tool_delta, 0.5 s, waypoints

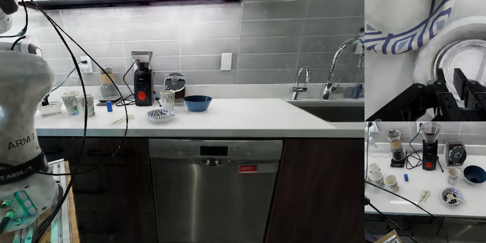R -791 235 992, -2 100 1, -25 -1 97, 19. Camera 301, -1 34 94, 100 2 0

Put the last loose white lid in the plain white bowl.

R499500422501498500554
